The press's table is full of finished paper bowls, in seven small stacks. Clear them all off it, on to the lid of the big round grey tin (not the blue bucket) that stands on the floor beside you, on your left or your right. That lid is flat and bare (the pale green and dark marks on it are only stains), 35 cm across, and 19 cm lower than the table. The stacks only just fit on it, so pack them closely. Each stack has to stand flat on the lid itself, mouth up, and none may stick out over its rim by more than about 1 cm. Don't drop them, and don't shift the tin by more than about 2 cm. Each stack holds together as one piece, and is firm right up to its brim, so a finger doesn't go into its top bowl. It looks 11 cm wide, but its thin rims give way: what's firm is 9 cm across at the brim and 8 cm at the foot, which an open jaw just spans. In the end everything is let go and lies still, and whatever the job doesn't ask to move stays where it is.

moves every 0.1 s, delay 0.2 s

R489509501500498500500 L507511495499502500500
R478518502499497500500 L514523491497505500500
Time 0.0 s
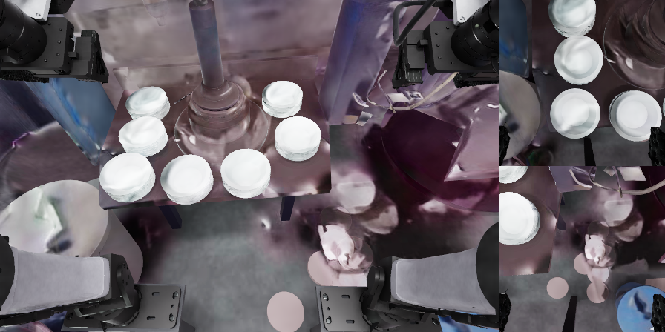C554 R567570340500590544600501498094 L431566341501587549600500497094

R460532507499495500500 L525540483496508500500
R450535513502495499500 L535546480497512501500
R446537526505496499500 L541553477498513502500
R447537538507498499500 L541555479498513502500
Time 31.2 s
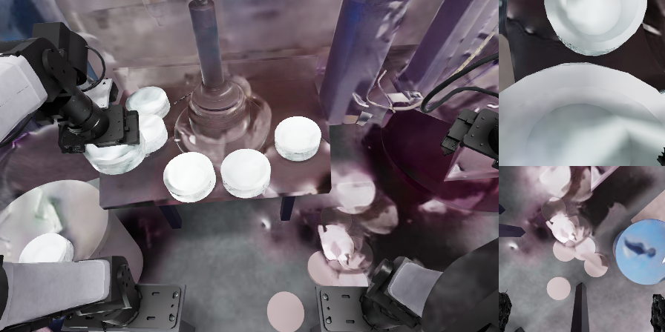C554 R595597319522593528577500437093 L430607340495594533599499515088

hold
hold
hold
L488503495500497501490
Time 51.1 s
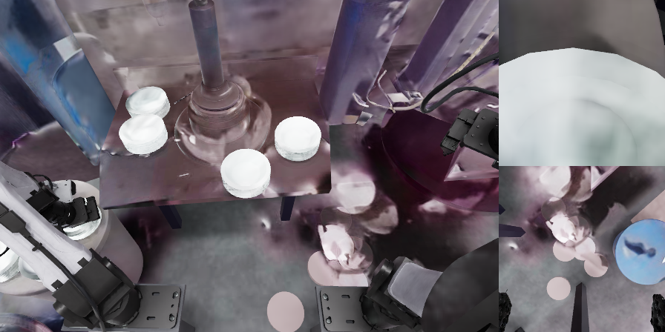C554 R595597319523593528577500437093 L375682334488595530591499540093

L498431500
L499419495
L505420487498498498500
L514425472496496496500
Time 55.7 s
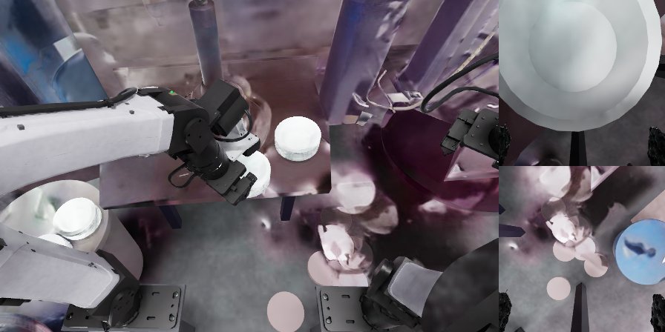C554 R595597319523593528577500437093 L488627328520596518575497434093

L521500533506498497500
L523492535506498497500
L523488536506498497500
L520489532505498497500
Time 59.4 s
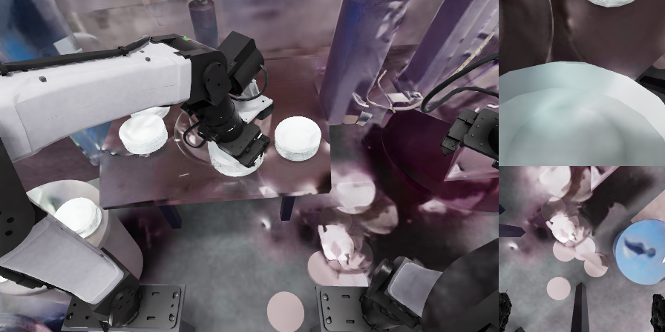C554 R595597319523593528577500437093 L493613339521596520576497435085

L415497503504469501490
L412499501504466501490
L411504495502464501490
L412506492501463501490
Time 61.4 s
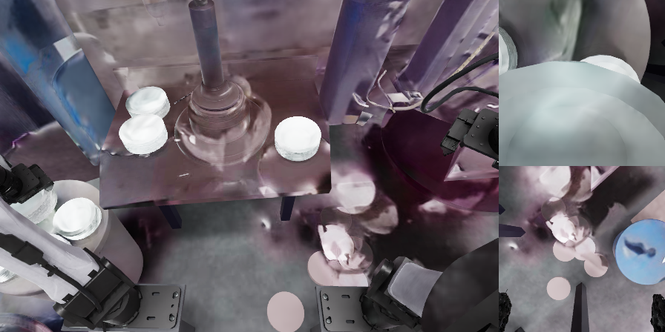C554 R595597319523593528577500437093 L366644327481596518564498577085

L455550506502491505490
L471553503501493504490
L482550501501494504490
L485548501501495505490
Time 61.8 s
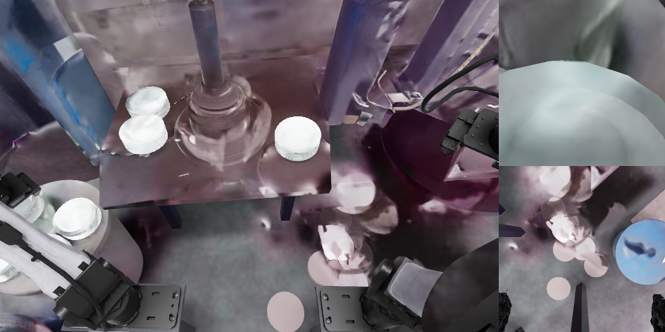C554 R595597319523593528577500437093 L349662331478596518558498581085

L486539500501495505490
L488532499501495505490
L489525498501495504490
L490523498501495504490
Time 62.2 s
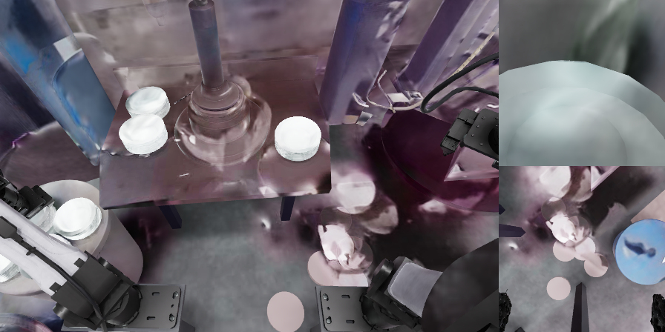C554 R595597319523593528577500437093 L348674332477596518558498582085

L492517496500495503490
L493511496500495502490
L493506496500495502490
L494505495499495502490
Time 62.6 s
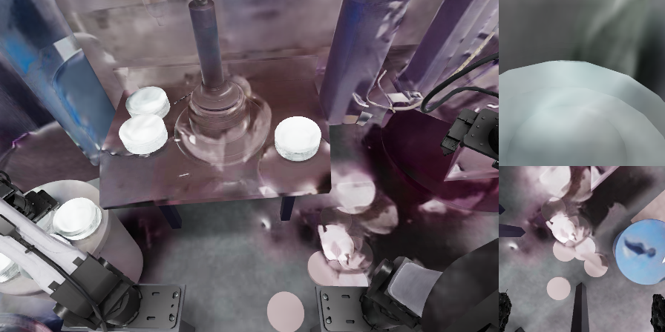C554 R595597319523593528577500437093 L347680332476595519558498582085

L495506494499495501490
L496506494499495501490
L496506494499495501490
L496506494499495501490
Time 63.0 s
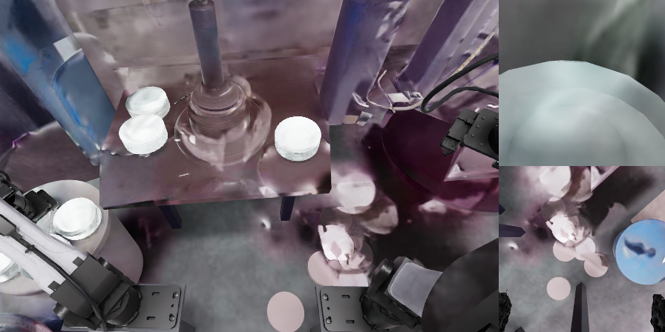C554 R595597319523593528577500437093 L347680333475595520558499582085

L496506494499495500490
L497506493499495500490
L497506494499496500490
L497505494499496500490
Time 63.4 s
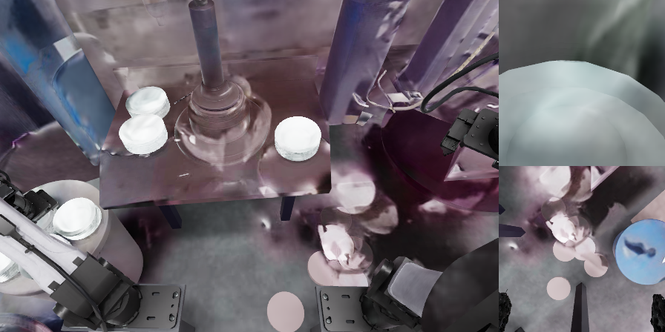C554 R595597319523593528577500437093 L346680333474595520557499582085

L497505494499497500490
L497505495499497500490
L497505495499497500490
L498505495499497500490
L498505495499497500490
L497505495499497500490
L497505495499497500490
L498505495499497500490
L497505495499497500490
L497508494499497500490
L497511493499497500490
L497512493499497500490
L496510493499497500490
L496509494499497501490
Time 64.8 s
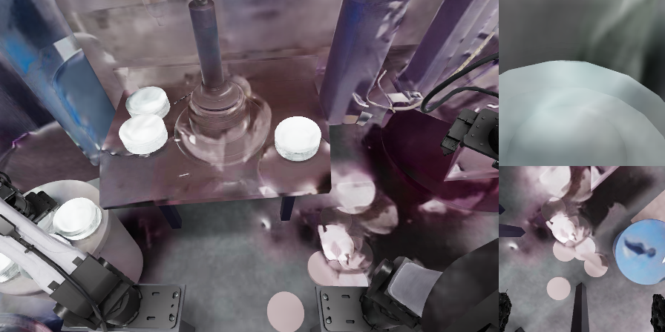C554 R595597319523593528577500437093 L346681332474595519556498583085

L496509494499497501490
L496510494499497501514
L497510494499497501510
L497495494499497500508
L498478494498497500500
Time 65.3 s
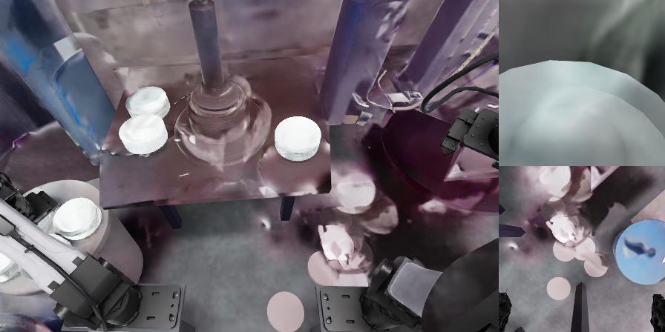C554 R595597319523593528577500437093 L346681332474595520556498583090

L498453495498497500500
L498430496
L504413496499498501500
L514412493499500500500
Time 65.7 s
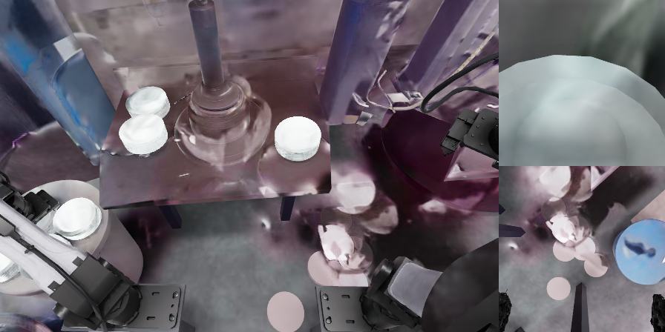C554 R595597319523593528577500437093 L346677332474595519556499583093

L541426486497503497500
L564440479495506495500
L583451476494509493500
L587452480495512494500
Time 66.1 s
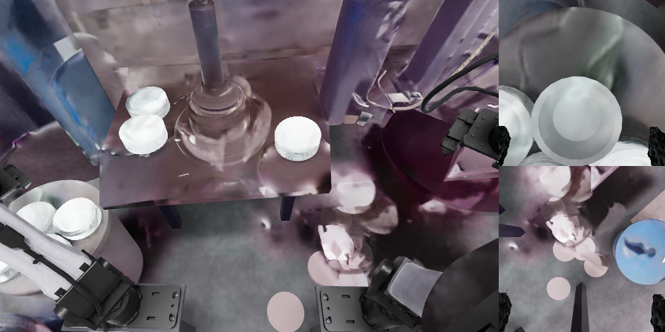C554 R595597319523593528577500437093 L347648332468592523557499582093

L585451483496514496500
L584451484496515497500
L587457489495519496500
L590462491494521495500
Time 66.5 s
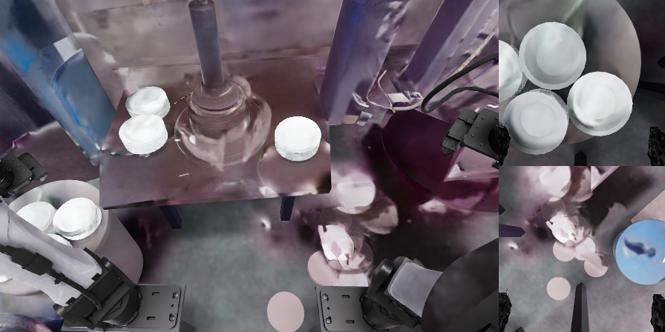C554 R595597319523593528577500437093 L371630328472593525565500576093

L592473499493526495500
L593480504492529495500
L587487517492531496500
L579487528493530497500
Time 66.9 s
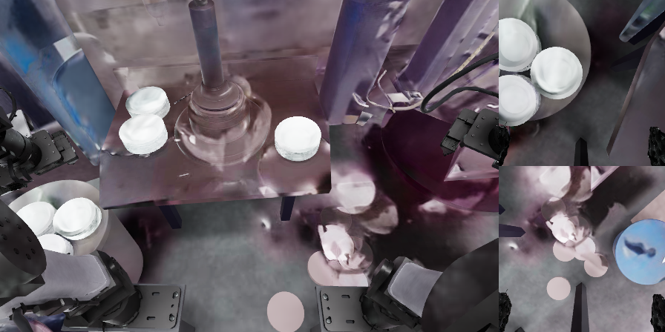C554 R595597319523593528577500437093 L397615332478592533583500555093

L562483543496525499500
L550483553498521500500
L534488546498514500500
L523491537498510500500
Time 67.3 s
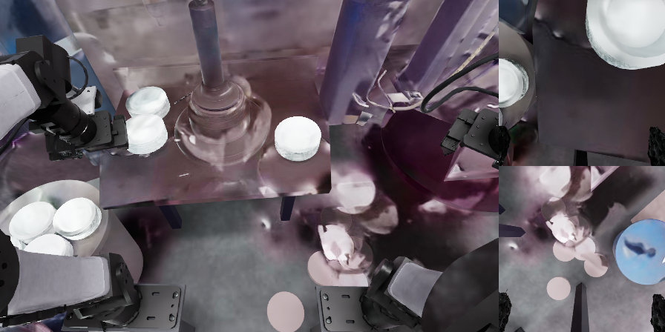C554 R595597319523593528577500437093 L423611345493594534598500521093

L511493519498504500500
L506494506
L504496497
L504497496
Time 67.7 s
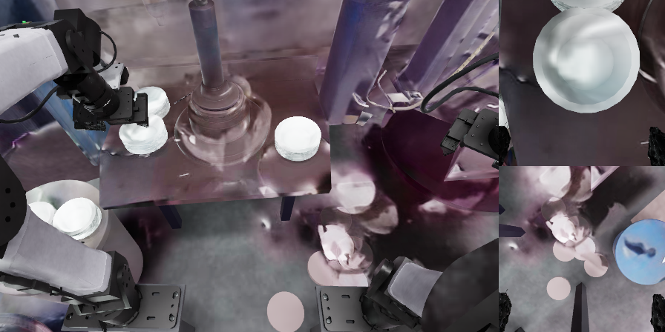C554 R595597319523593528577500437093 L429610358497594534599500510093

L504496497
L504496498
L503496498
L503496498
L503496498
L503496498
L503496498
L503497498
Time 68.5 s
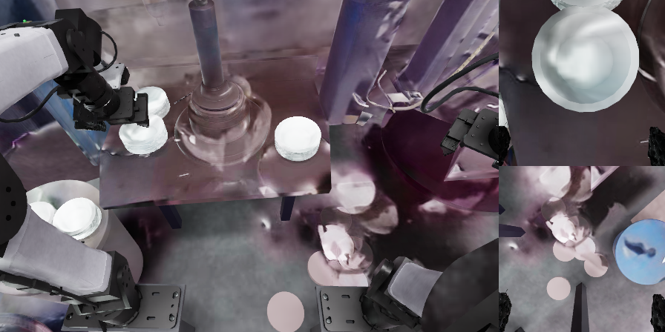C554 R595597319523593528577500437093 L430610357497594533599500510093

L502498498
hold
hold
hold
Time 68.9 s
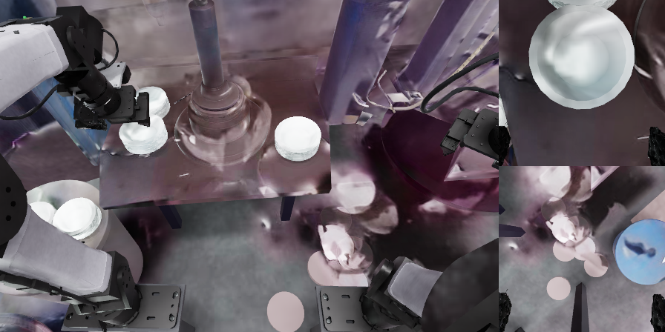C554 R595597319523593528577500437093 L430609357497595532600500509093

hold
hold
hold
hold
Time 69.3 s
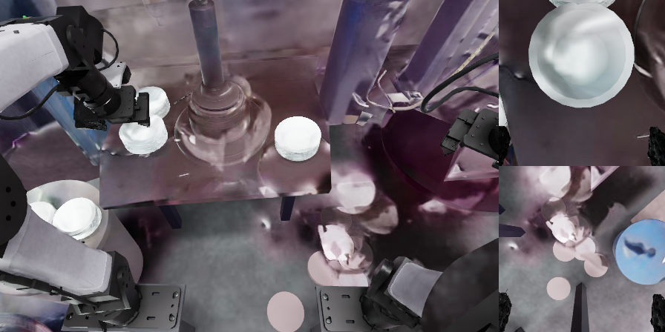C554 R595597319523593528577500437093 L430609357497595532600500509093

hold
L499514502
L499527504
L500545506
L500560506
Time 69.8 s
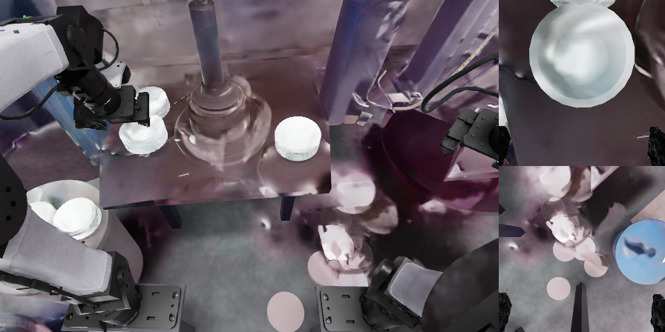C554 R595597319523593528577500437093 L430609357497595532600500510093

L499560513
L498552521504500501500
L497534531506500501500
L497521534506500501500
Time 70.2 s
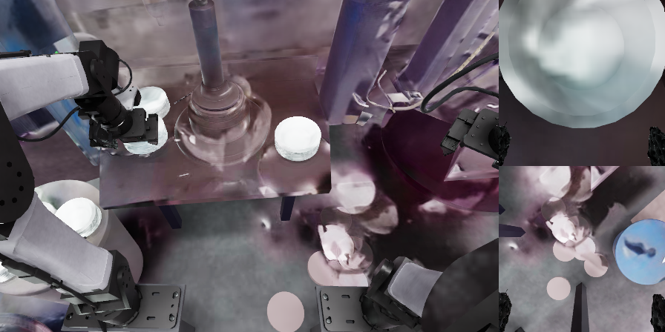C554 R595597319523593528577500437093 L430626357498596527600500510093

L497511535505500500500
L496503539506500500500
L497499538506500500500
L497501533504500500500
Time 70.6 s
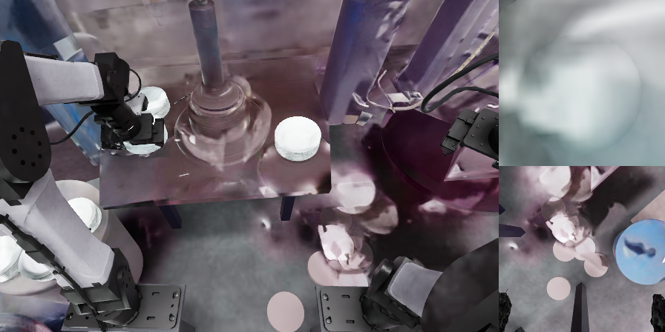C554 R595597319523593528577500437093 L430634365497596528599500510093

L498503521
L499504511
L500504503501501500493
L500504502501501500493
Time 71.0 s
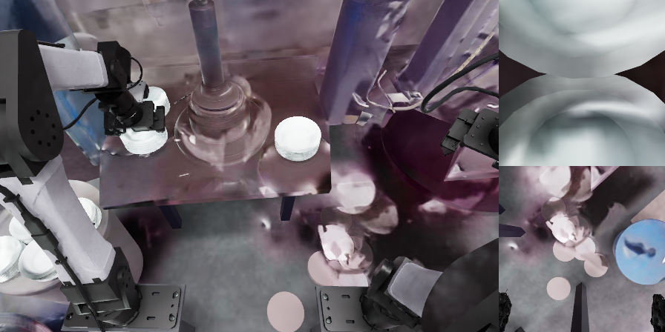C554 R595597319523593528577500437093 L429633374497595531599500510093

L500492502501501500486
L500480501501500500486
L500460499501501500486
L500443496502501500493
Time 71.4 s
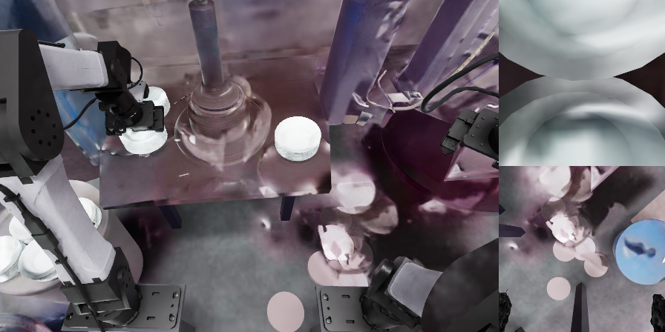C554 R595597319523593528577500437093 L429633374497595531599500510088

L502435483502501500493
L503434470502501500493
L504450462
L504467461
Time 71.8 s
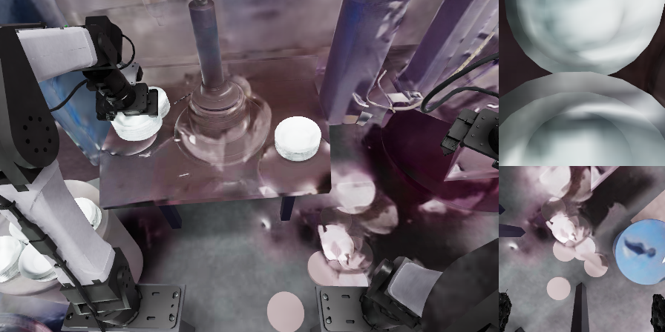C554 R595597319523593528577500437093 L428618374496594533599500510087

L503484473
L503495482
L502502488
L502502491
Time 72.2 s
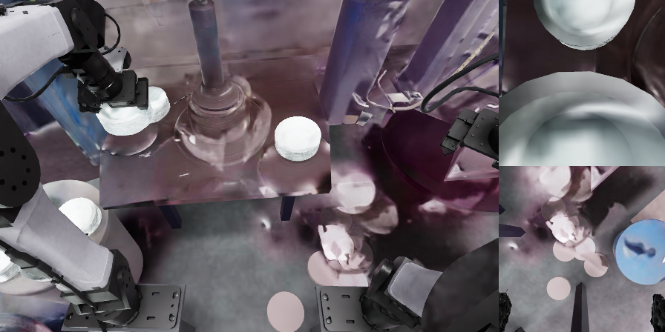C554 R595597319523593528577500437093 L429607366496594533599500510087

L502502493
L502501493
L502501494
L502501494
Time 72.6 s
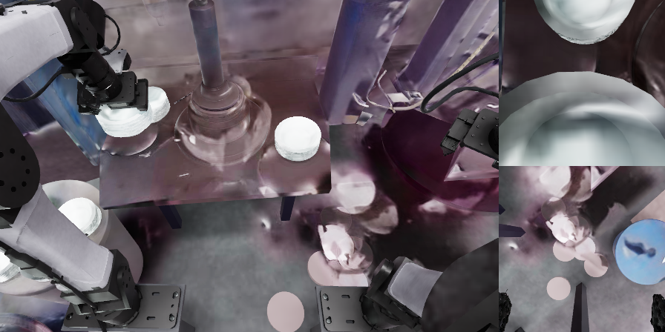C554 R595597319523593528577500437093 L429607365496595532599500510087

L502501494
L501501494
L502501494
L502501494
L502501494
L502501494
L502501494
L501501494
L501499496
L501498499
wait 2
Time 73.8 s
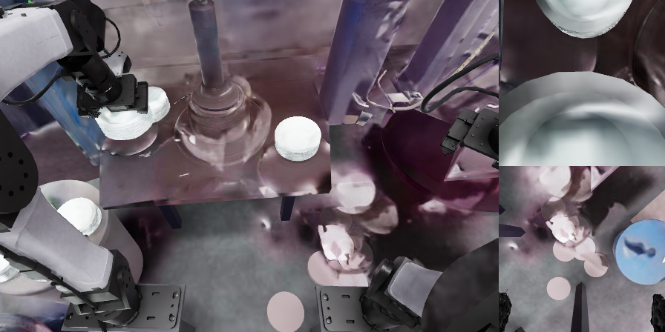C554 R595597319523593528577500437093 L429607363496595532599500510087

hold
L497502487500498500490
L493504474500496500490
L483508455501492500490
L474509445502487500490
L458510441503480500490
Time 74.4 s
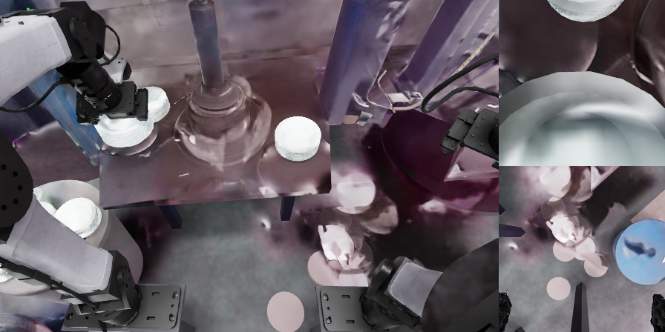C554 R595597319523593528577500437093 L430609357496595530599500511087

L449511444504475500490
L437512455503470501490
L430513463502468501490
L422516478502471501490
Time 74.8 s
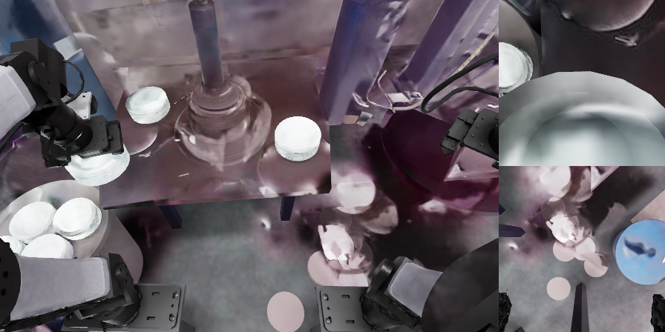C554 R595597319523593528577500437093 L415613332489595528593501536087

L418520486503474501490
L416527496502479501490
L416529503503484502490
L412526511505487503490
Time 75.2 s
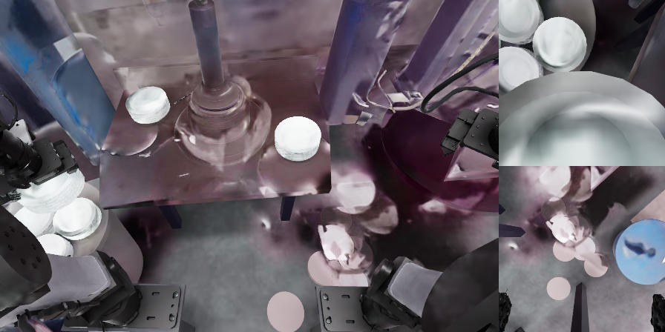C554 R595597319523593528577500437093 L394618323481596522577501564087

L406520517506488506490
L402519520507489507490
L404522519506490506490
L405525516505490505490
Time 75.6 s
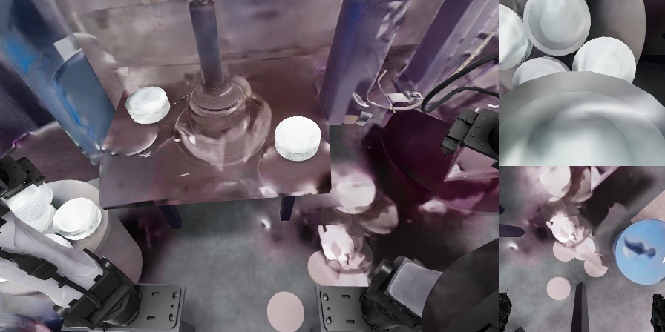C554 R595597319523593528577500437093 L371630322480597516564501577087

L407528514504489505490
L409529512504489504490
L410532509503488503490
L422541506502488502490
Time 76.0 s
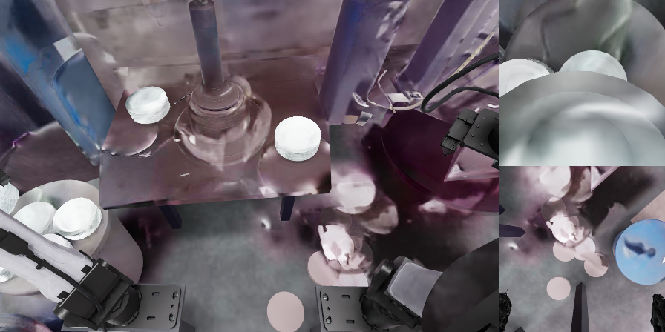C554 R595597319523593528577500437093 L340639326475596515554501584087

L437551501501489501490
L465562496500492498490
L480568495500494498490
L486564495501495500490
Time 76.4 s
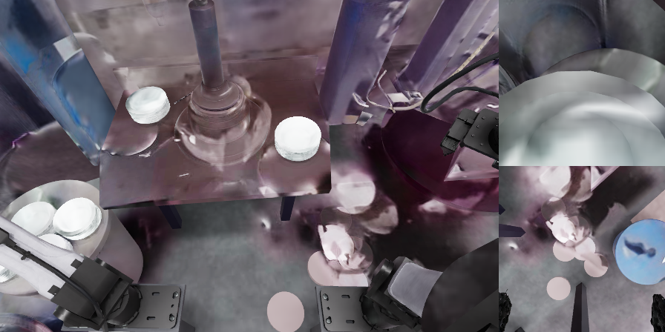C554 R595597319523593528577500437093 L321649330471595515547500588087

L485559496502496503490
L485548496502496504490
L488543495501496503490
L491540493501496501490
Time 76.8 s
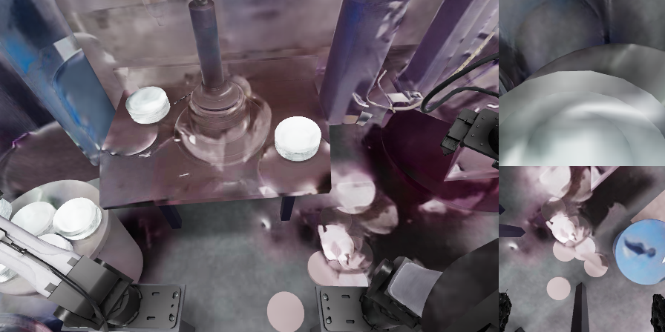C554 R595597319523593528577500437093 L319666330474595514546500589087

L493539492500496501490
L494532491500496501490
L493524491500496501490
L493518491500496501490
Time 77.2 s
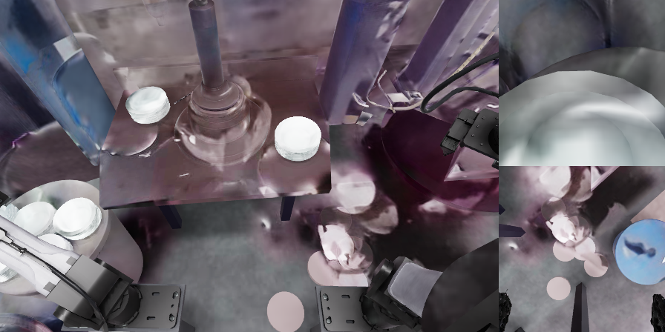C554 R595597319523593528577500437093 L318674330473595515546500589087

L494518491500497500490
L495518490500497500490
L496518490500497500490
L496518490500497500490
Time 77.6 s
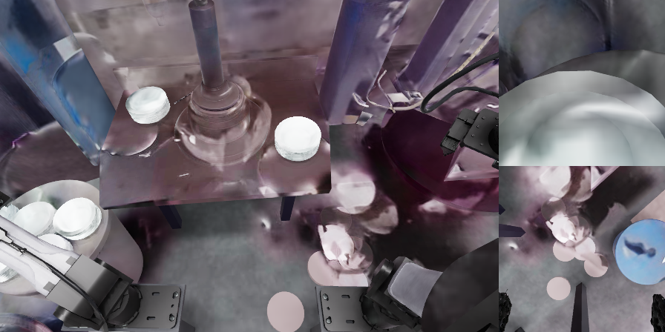C554 R595597319523593528577500437093 L318675331472595515546499589087

L496518490499497499490
L497519490499497499490
L497519490499497499490
L497519490499497499490
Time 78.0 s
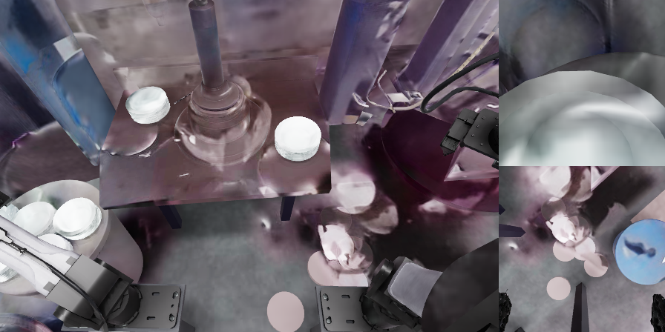C554 R595597319523593528577500437093 L318674331471594515546499589087

L497519490499497499490
L497519489499497499490
L497516490499497499490
L495508494
L493501498
L493499500
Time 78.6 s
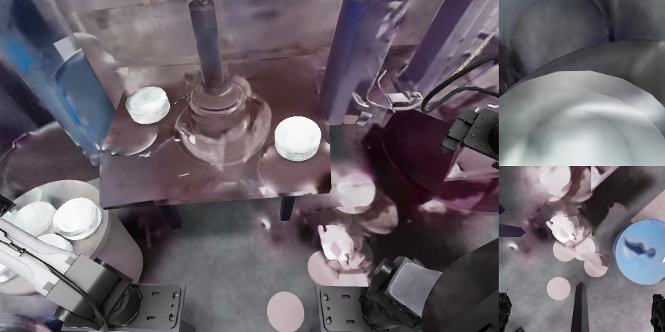C554 R595597319523593528577500437093 L319679328473595514544500590087

L493499500
L493499500
L493499500
L493499500
L494499500
L495500500
L497501499
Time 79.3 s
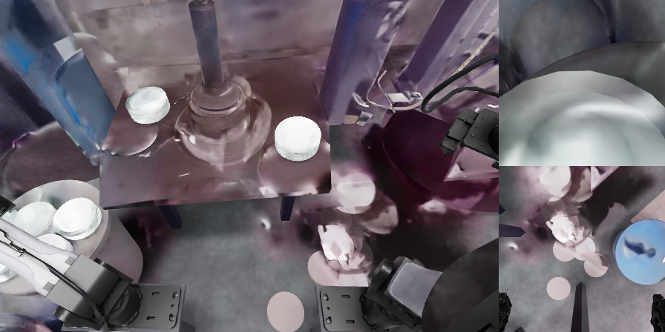C554 R595597319523593528577500437093 L318679328473595514544500590087

L498501499
hold
hold
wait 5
L500503501
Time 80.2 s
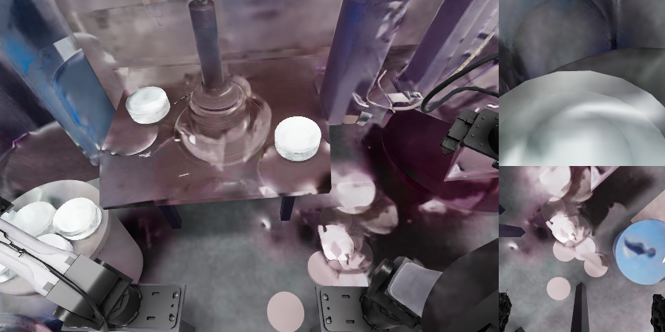C554 R595597319523593528577500437093 L317679328472595514543500590087

L501506501
L501506501500500500514
L501505501500500500508
L502490501500500500506
L503474500
L503449500
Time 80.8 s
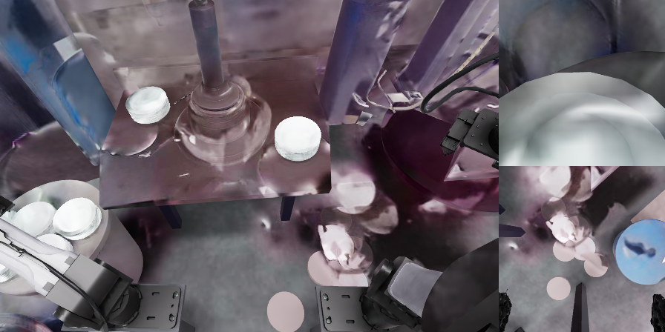C554 R595597319523593528577500437093 L316680328471595514543500590093

L503425499
L512405499501502500500
L521397499501504501500
L551413495500507500500
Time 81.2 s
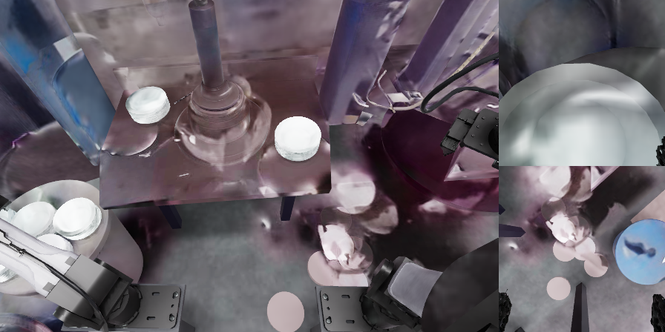C554 R595597319523593528577500437093 L317672328472595513543500590093

L580438491498511496500
L599459489497514494500
L601464496498518495500
L597460500499519498500
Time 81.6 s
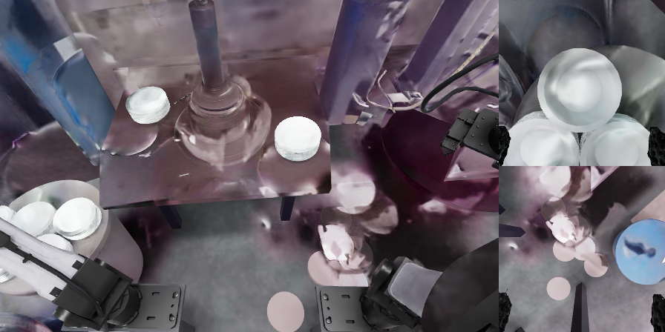C554 R595597319523593528577500437093 L331644324470594515545500589093

L593456499500519500500
L594457499501520500500
L598462498500521498500
L602468500499523496500
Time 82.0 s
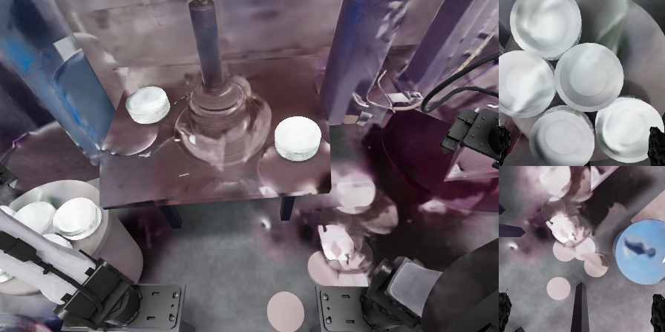C554 R595597319523593528577500437093 L355633324471594518556501583093

L604473501497524495500
L606478504496527494500
L606482504495528494500
L601489511494530494500
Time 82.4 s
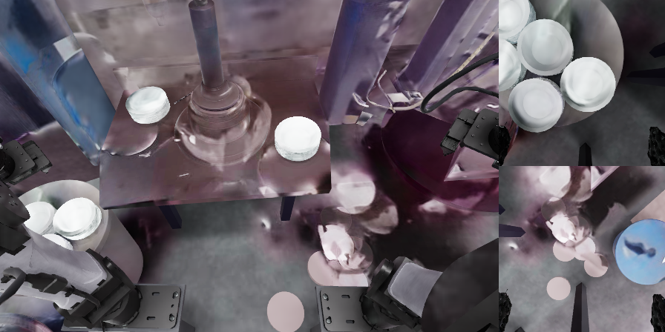C554 R595597319523593528577500437093 L385618329473592529576502565093

L596494516493531495500
L581497531493529496500
L566492546495526498500
L544489564497520499500
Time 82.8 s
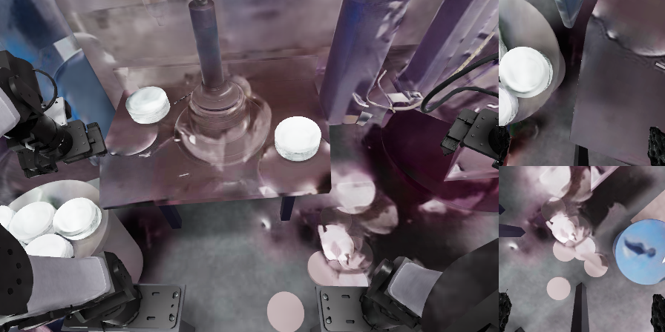C554 R595597319523593528577500437093 L412614338486593533593500537093

L533489571498516499500
L521490570498511500500
L516491567498509500500
L512493550497507500500
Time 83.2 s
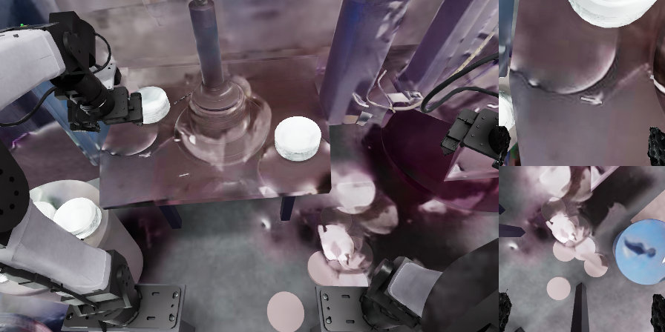C554 R595597319523593528577500437093 L425611363494594534599500516093

L510495535496506500500
L510498510494505499500
L510500496494505499500
L511502487494504499500
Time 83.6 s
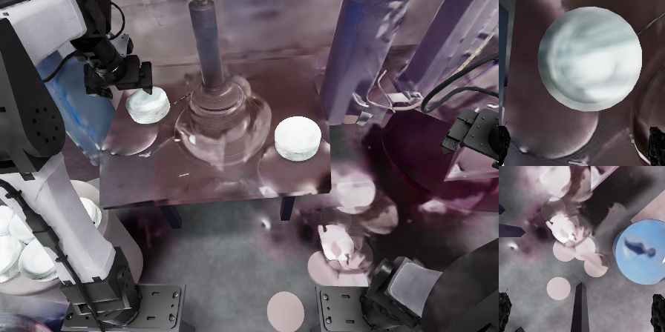C554 R595597319523593528577500437093 L426609385495593537599500513093

L511502487495504499500
L511501489496505499500
L511501490496505499500
L511501490496505499500
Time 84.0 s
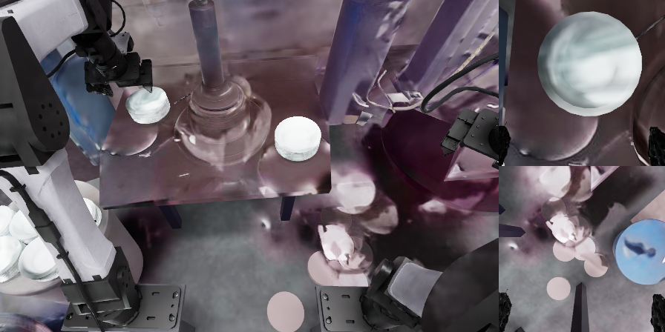C554 R595597319523593528577500437093 L426609385495594535599500513093

L511501490496504499500
L511501490496504500500
L511501490496504500500
L511501490496505499500
L511501490496505499500
L511501490496505499500
L510501490496504499500
L510501490496504500500
L509500492497504500500
L508500493498504500500
L508499493498504500500
L508499494498504500500
